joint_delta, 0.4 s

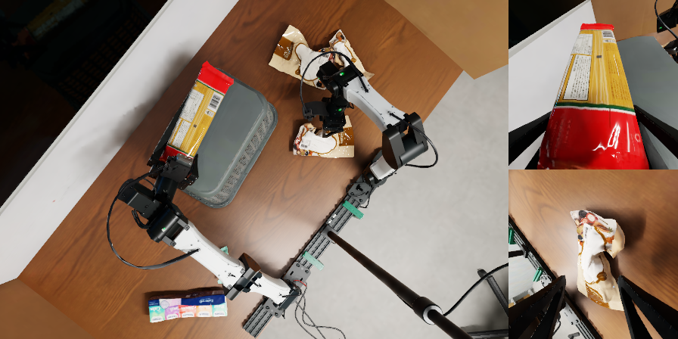R joints -20 102 70 -77 -22 -61, 247 -270 95, -15 46 -88, 57 -68 -46, 66. L joints -5 134 146 -60 56 61, 531 80 317, 35 -84 -42, -92 -22 -31, 84. Camera 324 25 1275, 2 -3 -100, -79 -61 0

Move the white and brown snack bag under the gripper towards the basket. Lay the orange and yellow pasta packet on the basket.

R495505509496513495501 L499478482512542500460
